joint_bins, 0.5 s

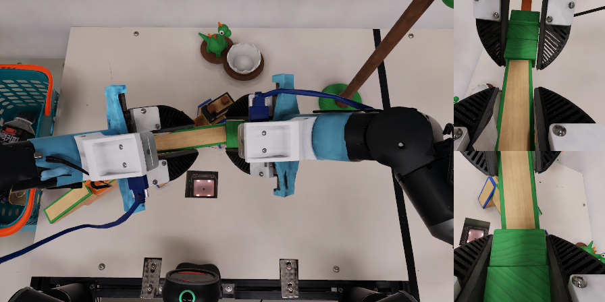R joints 20 79 -66 44 55 -98, 283 -31 219, 25 70 -67, 92 5 39, 42. L joints -20 70 -57 -55 51 102, 264 41 245, 33 -78 -53, -91 -13 -39, 31. Camera 117 -22 690, 28 1 -96, 1 -100 0

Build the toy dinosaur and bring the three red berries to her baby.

128 131 126 129 127 126 0 128 128 127 128 129 127 0
